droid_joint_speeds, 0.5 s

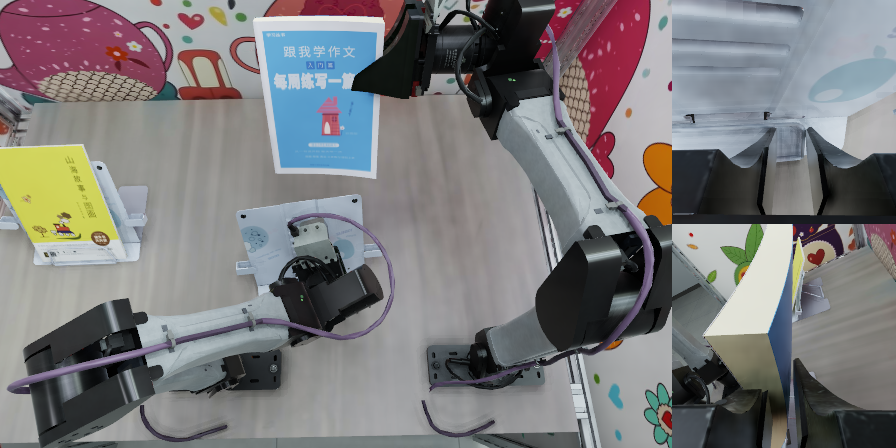R joints 9 94 80 14 -79 25, 351 -2 356, 3 100 0, 90 -3 -44, 14. L joints -67 73 26 -18 -34 -73, 159 33 28, 66 -10 -75, 15 -96 25, 24. Camera -23 28 810, 35 0 -94, -2 -100 -1

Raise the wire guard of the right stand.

[0.00, 0.00, 0.00, 0.00, 0.00, 0.00, 1.00, 0.00, 0.00, 0.00, 0.01, 0.01, 0.00, 0.72]
